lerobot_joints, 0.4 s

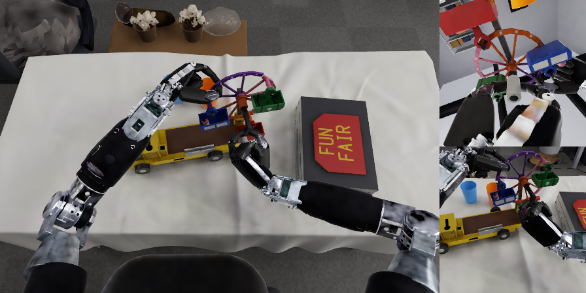R joints -58 -44 72 -97 127 34 25, 433 -87 160, 96 13 25, -20 94 27, 9, tips 28 26 141, 16 57 138, 2 26 75, -14 30 76, -32 34 79. L joints -69 23 -34 -66 27 37 -6, 510 -30 233, 16 -95 -28, 99 17 -1, 5, tips -16 34 137, -5 64 133, 6 33 70, 22 35 69, 39 39 69. Camera 112 -23 772, 42 0 -91, -1 -100 0
{"right_j1.pos": -57.9, "right_j2.pos": -43.5, "right_j3.pos": 72.4, "right_j4.pos": -97.1, "right_j5.pos": 127.3, "right_j6.pos": 34.0, "right_j7.pos": 25.2, "right_grip.pos": 9, "right_thumb_x.pos": 27.7, "right_thumb_y.pos": 26.1, "right_thumb_z.pos": 140.9, "right_index_x.pos": 15.9, "right_index_y.pos": 57.3, "right_index_z.pos": 138.5, "right_middle_x.pos": 1.8, "right_middle_y.pos": 26.4, "right_middle_z.pos": 74.8, "right_ring_x.pos": -14.4, "right_ring_y.pos": 29.6, "right_ring_z.pos": 76.1, "right_little_x.pos": -31.7, "right_little_y.pos": 33.7, "right_little_z.pos": 78.9, "left_j1.pos": -69.3, "left_j2.pos": 23.3, "left_j3.pos": -34.0, "left_j4.pos": -65.5, "left_j5.pos": 26.7, "left_j6.pos": 36.7, "left_j7.pos": -5.9, "left_grip.pos": 5, "left_thumb_x.pos": -15.7, "left_thumb_y.pos": 34.3, "left_thumb_z.pos": 136.9, "left_index_x.pos": -4.8, "left_index_y.pos": 63.6, "left_index_z.pos": 133.3, "left_middle_x.pos": 5.7, "left_middle_y.pos": 33.1, "left_middle_z.pos": 69.6, "left_ring_x.pos": 22.1, "left_ring_y.pos": 34.6, "left_ring_z.pos": 68.6, "left_little_x.pos": 38.7, "left_little_y.pos": 38.7, "left_little_z.pos": 69.4}

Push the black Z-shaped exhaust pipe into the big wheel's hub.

{"right_j1.pos": -58.7, "right_j2.pos": -42.5, "right_j3.pos": 72.0, "right_j4.pos": -94.9, "right_j5.pos": 126.1, "right_j6.pos": 34.2, "right_j7.pos": 23.7, "right_grip.pos": 0, "right_thumb_x.pos": 27.7, "right_thumb_y.pos": 25.9, "right_thumb_z.pos": 141.0, "right_index_x.pos": 15.9, "right_index_y.pos": 57.3, "right_index_z.pos": 138.5, "right_middle_x.pos": 1.8, "right_middle_y.pos": 26.4, "right_middle_z.pos": 74.7, "right_ring_x.pos": -14.4, "right_ring_y.pos": 29.6, "right_ring_z.pos": 76.1, "right_little_x.pos": -31.7, "right_little_y.pos": 33.7, "right_little_z.pos": 78.9, "left_j1.pos": -69.3, "left_j2.pos": 23.3, "left_j3.pos": -34.0, "left_j4.pos": -65.5, "left_j5.pos": 26.7, "left_j6.pos": 36.7, "left_j7.pos": -5.9, "left_grip.pos": 2, "left_thumb_x.pos": -15.7, "left_thumb_y.pos": 34.3, "left_thumb_z.pos": 136.9, "left_index_x.pos": -4.8, "left_index_y.pos": 63.6, "left_index_z.pos": 133.2, "left_middle_x.pos": 5.7, "left_middle_y.pos": 33.1, "left_middle_z.pos": 69.6, "left_ring_x.pos": 22.1, "left_ring_y.pos": 34.6, "left_ring_z.pos": 68.6, "left_little_x.pos": 38.7, "left_little_y.pos": 38.7, "left_little_z.pos": 69.4}
